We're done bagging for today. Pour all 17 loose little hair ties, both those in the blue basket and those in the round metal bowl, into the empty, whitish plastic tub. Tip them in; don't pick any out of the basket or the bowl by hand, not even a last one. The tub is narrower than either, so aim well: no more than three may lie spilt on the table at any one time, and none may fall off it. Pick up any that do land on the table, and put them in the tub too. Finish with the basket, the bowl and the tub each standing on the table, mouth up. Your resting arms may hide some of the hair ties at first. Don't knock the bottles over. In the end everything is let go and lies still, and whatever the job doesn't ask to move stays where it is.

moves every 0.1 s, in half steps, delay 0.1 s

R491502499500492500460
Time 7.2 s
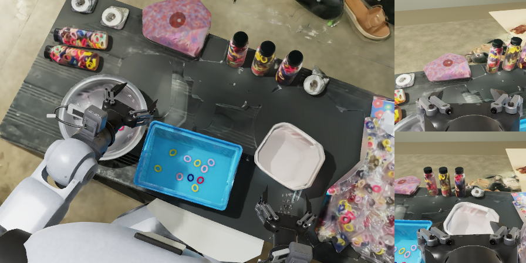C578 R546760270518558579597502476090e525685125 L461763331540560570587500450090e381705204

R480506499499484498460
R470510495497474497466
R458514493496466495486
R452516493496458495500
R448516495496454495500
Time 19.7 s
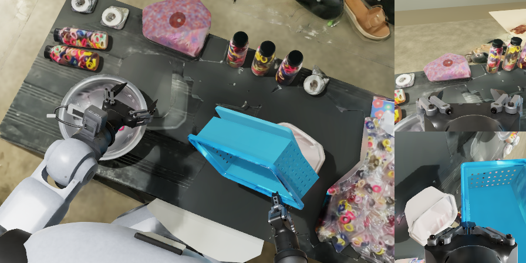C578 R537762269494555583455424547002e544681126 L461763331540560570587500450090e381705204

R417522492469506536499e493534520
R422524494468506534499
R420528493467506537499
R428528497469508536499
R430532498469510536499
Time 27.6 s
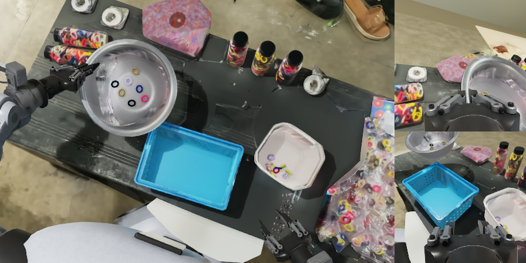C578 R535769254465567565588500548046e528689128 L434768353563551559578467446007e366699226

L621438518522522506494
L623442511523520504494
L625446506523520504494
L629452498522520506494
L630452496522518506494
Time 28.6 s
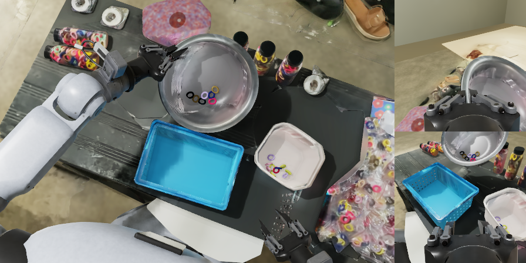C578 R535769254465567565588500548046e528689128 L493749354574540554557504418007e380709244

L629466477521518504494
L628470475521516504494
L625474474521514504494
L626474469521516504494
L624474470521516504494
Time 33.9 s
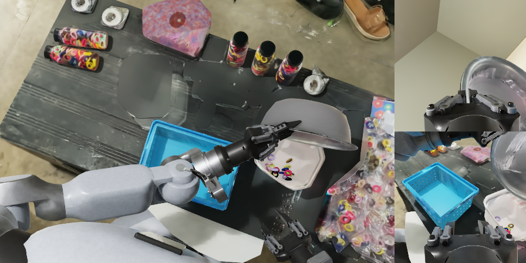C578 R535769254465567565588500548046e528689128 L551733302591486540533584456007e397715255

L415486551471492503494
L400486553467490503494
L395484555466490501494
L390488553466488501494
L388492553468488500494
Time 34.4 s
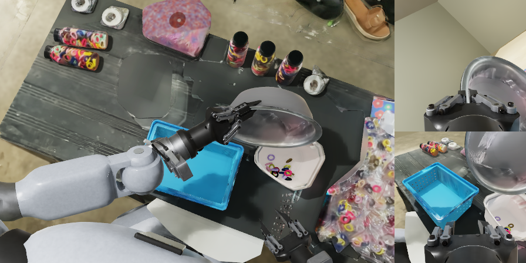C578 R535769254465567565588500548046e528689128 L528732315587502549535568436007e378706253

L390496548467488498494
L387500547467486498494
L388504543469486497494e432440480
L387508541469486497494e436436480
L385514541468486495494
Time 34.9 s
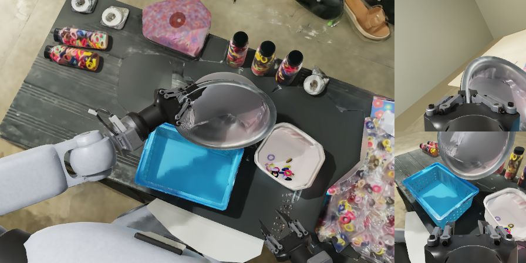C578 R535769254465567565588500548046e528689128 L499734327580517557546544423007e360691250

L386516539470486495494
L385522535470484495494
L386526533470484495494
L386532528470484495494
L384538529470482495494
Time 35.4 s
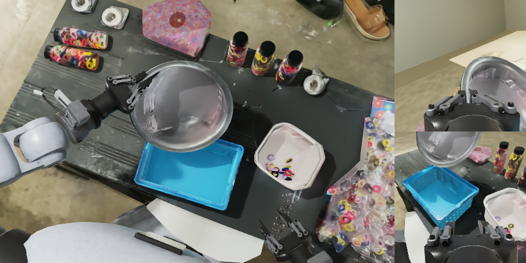C578 R535769254465567565588500548046e528689128 L470740336573531561559517421007e347674249

L387542524469482493494e474444495
L388546521471482492494e480450493
L386552517471480492494
L387556515471480492494
L392562511473480491494
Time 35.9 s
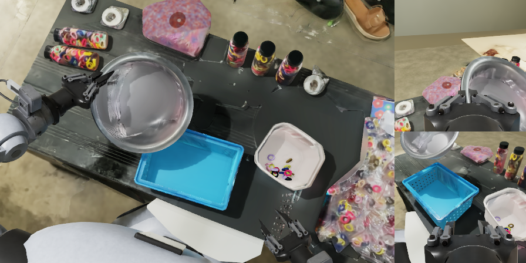C578 R535769254465567565588500548046e528689128 L442752340565543563573489432007e341661248

L395566507473480491494
L399574501471478492494
L404578497473478491494
L415588491473476491494e509544464
L420596489474476493494e516558464
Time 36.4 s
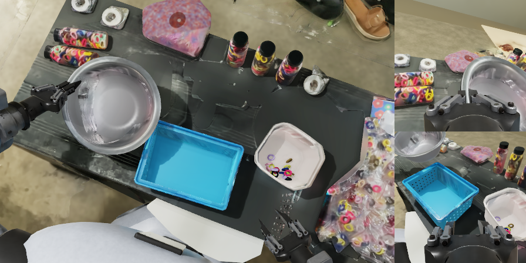C578 R535769254465567565588500548046e528689128 L417771340557554562582467454007e341661245

L441594491480478493494
L452594493483482494494
L472582490485488495494
L481568495491490499494
L494546500496494500494
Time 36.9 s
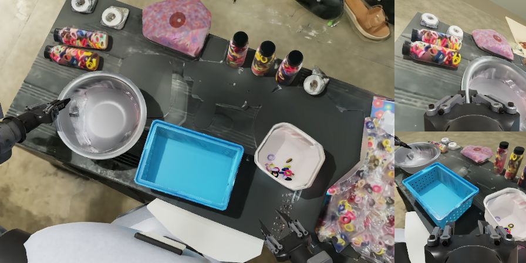C578 R535769254465567565588500548046e528689128 L405795336549563560586457474007e346676239

L497536499
L497524503
L499520503
L501508504
hold
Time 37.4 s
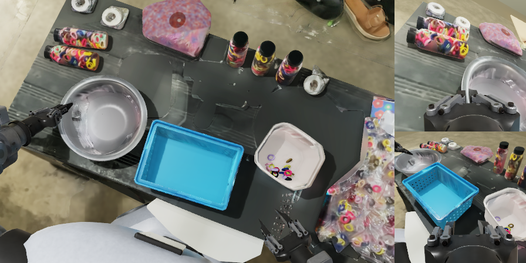C578 R535769254465567565588500548046e528689128 L405803336548564560587457476007e350682239

hold
hold
L498498501500500500540
L498498501500500500540
L498498501500500500532
L498500501500500500513
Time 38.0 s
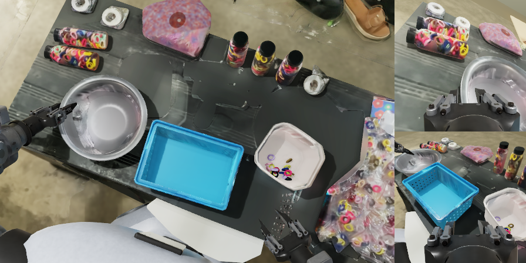C578 R535769254465567565588500548046e528689128 L405803336548564560587457476038e351682239

hold
hold
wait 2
L490480502
L482460503
L466432501
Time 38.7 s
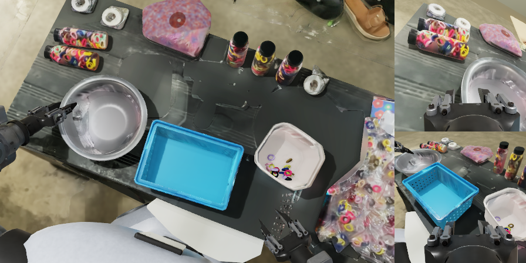C578 R535769254465567565588500548046e528689128 L403800336548564560587456476045e349679239

L458414493
L453410484
L455414475
L465432471
L473446474e483428500
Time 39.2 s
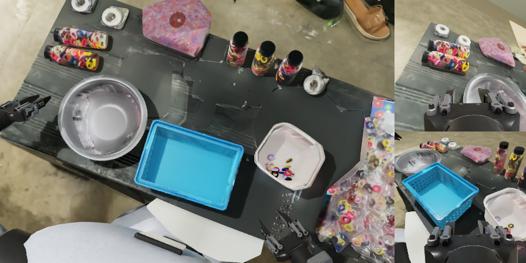C578 R535769254465567565588500548046e528689128 L391780334548563561587457477045e339657241

L489472483e493466492
L498492494
hold
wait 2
R518500512499500498500
R535498523496498495500
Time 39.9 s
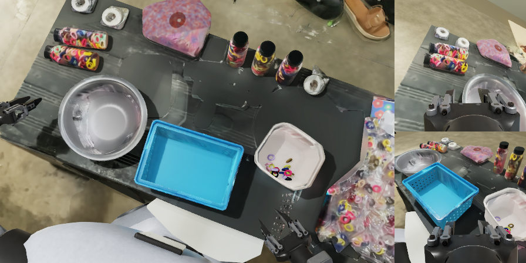C578 R536769254465567565588500548046e530689129 L389775331548564560587457476045e337649241

R563496544491494493500
R581496556487492490500
R596494569487490488500
R599494570484490487500
R607494574486490486500
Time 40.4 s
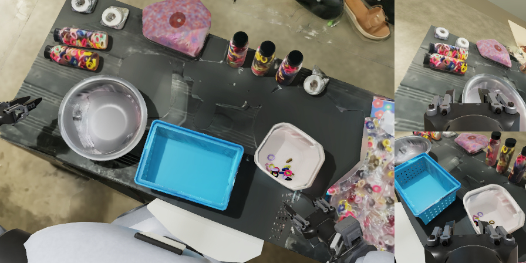C578 R553769266466577555585500553046e549696143 L389775331548564560587457476045e337649241

R602496573486490486500
R604498573484490487500
R602496573484490487500e605478611
R607496574485492489500e596468612
R605498570485492489500
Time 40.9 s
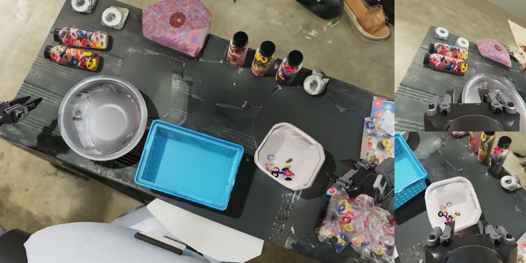C578 R579767284471587540579498561046e576696169 L389775331548564560587457476045e337649241

R594498564488494492500
R583498557491496495500
R565500545e535470566
R549500536e530468548
R531502513
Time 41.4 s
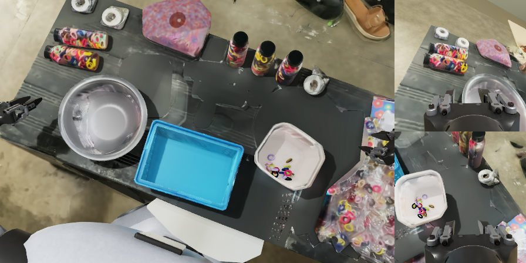C578 R600766298474591532576499565046e588690191 L389775331548564560587457476045e337649241

R509502505
hold
hold
hold
hold
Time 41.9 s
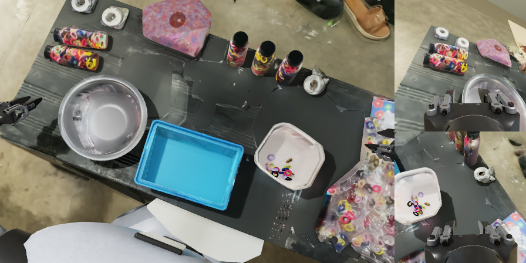C578 R602767299474591532576499565046e589688194 L389775331548564560587457476045e337649241

hold
hold
hold
hold
hold
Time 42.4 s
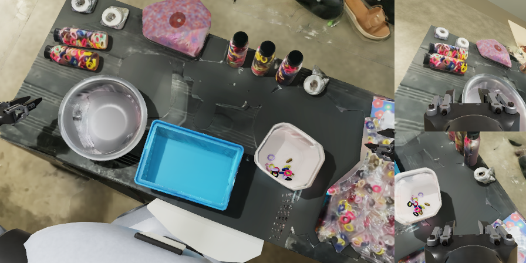C578 R602767299474591532576499565046e589688194 L389775331548564560587457476045e337649241

hold
hold
hold
hold
hold
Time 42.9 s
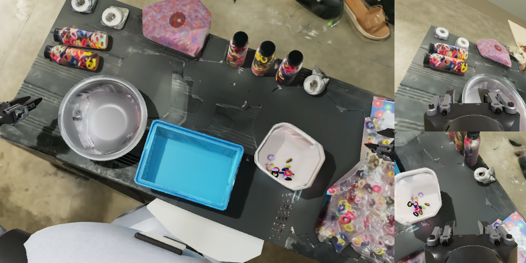C578 R602767299474591532576499565046e589688194 L389775331548564560587457476045e337649241

done
